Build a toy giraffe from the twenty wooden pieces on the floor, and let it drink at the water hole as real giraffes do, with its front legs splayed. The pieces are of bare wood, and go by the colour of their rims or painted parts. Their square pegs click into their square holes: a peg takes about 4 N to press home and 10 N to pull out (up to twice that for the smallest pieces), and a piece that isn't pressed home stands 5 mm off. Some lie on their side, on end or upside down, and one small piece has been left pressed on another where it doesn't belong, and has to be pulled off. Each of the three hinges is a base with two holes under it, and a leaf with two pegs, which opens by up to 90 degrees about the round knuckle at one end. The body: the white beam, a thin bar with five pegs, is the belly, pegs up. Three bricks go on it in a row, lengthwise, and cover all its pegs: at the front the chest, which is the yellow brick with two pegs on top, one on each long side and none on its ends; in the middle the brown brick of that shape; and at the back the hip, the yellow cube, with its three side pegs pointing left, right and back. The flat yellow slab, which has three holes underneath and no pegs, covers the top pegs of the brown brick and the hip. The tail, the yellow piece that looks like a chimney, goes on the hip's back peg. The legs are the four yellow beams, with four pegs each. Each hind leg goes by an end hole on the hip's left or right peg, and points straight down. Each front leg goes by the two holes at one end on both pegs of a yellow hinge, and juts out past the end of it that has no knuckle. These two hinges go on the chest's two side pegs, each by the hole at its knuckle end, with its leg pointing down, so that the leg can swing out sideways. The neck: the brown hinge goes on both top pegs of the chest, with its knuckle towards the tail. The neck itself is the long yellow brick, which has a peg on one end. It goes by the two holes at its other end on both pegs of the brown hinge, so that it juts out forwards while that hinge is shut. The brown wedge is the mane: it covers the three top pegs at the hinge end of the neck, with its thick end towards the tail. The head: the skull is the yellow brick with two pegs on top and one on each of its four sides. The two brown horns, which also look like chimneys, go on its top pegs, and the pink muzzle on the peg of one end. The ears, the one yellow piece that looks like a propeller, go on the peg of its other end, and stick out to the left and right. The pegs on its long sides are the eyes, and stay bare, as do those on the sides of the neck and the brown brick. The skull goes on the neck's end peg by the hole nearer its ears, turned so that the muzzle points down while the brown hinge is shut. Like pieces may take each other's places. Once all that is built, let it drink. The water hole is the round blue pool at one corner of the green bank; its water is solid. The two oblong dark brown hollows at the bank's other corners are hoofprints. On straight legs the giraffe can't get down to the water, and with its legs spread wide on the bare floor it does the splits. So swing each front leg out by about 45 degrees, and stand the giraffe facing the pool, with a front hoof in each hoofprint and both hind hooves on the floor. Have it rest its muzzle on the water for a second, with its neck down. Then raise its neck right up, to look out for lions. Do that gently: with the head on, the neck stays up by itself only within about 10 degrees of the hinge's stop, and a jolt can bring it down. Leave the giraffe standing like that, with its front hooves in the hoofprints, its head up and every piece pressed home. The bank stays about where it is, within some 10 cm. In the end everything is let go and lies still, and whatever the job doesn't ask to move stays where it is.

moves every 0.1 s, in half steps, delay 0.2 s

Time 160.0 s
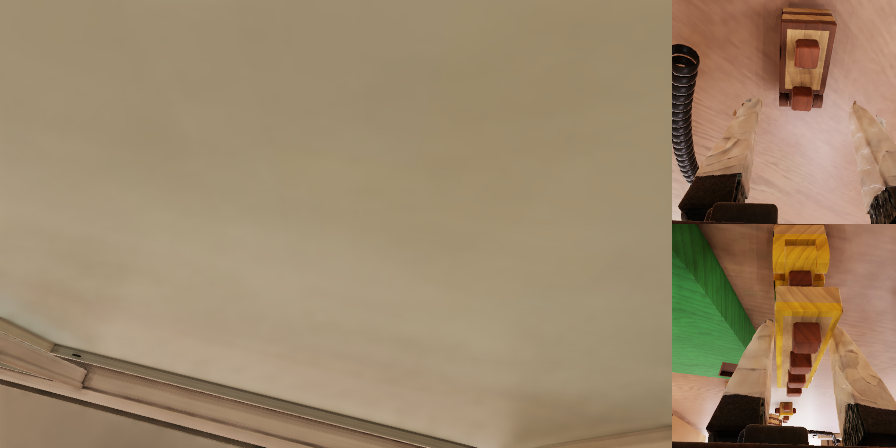C562 R522720366533595501503498600031 L673722356500600500449499586048

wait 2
R498504502500498500490
R494508503
R493514505500496498490
R497514505
R496514499
R500510498
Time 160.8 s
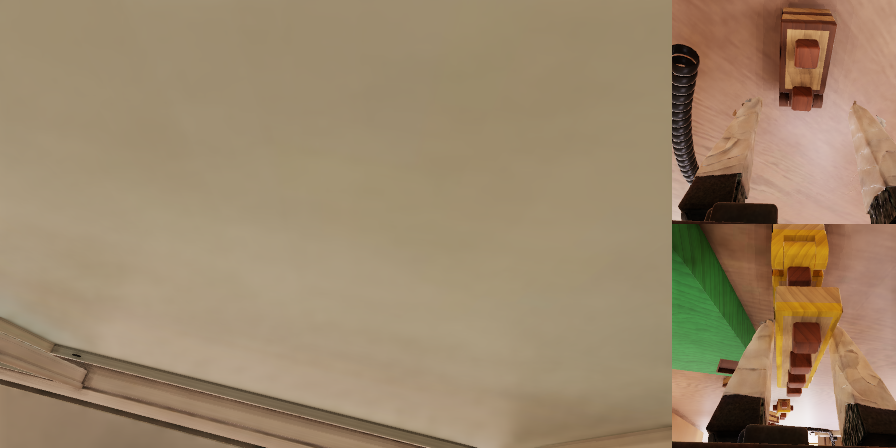C562 R522720366534594501501498600031 L673722356500600500449499586048

R502508500
R502508500
R500506500
R500506500
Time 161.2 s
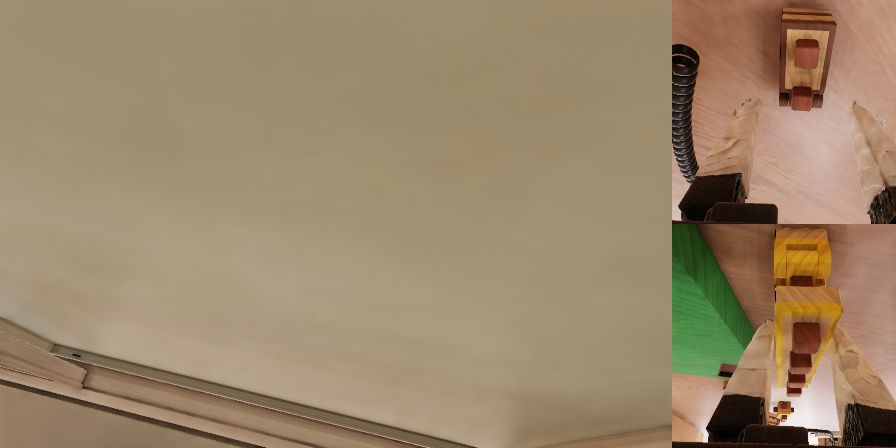C562 R521721366534594501501498600031 L673722356500600500449499586048

R500504500
R500504500
hold
hold
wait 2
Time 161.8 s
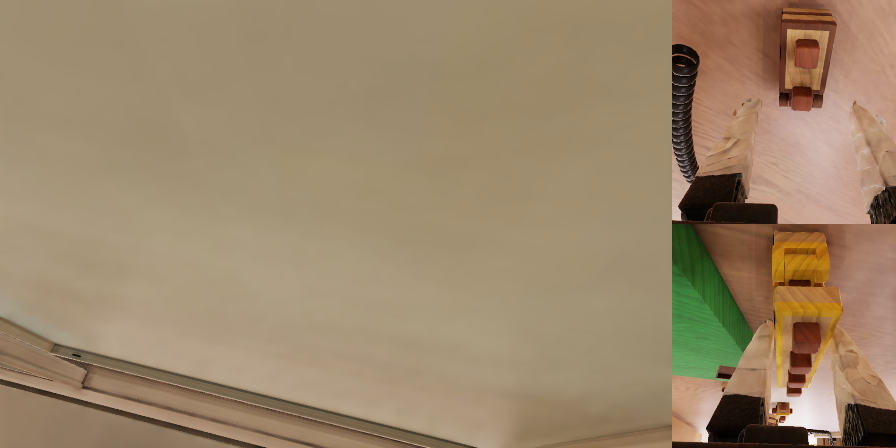C562 R521721366534594501501498600031 L673722356500600500449499586048

R502500500
R502500500500502500490
R502500500
R502502500
hold
R500502500
R500504500
R500504500
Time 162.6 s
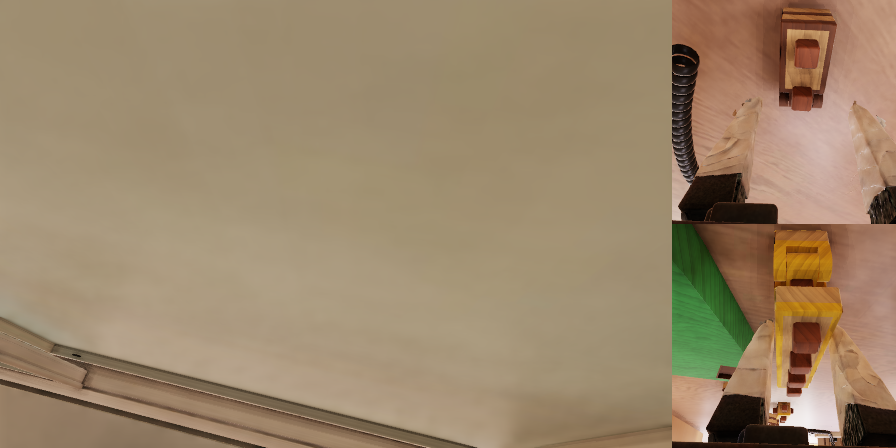C562 R521722366534594501501498600031 L673722356500600500449499586048

R498504500
R498506500
R496506503
R496508501
R494510503
